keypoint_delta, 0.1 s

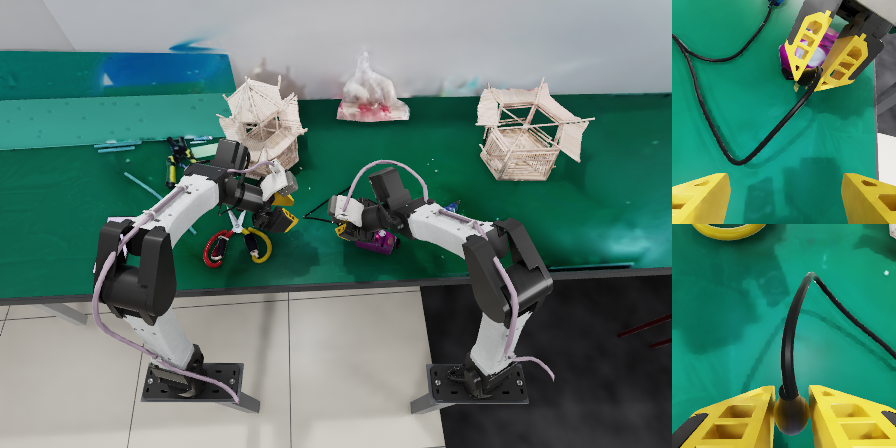R 14 854 462, -71 67 19, 11 -16 98, 16. L -103 799 470, 78 63 7, 23 -19 -95, 56. Camera 929, 0 88 48, 100 0 0

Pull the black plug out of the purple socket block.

R460506485514499550519506517 L470486489506508523460518540
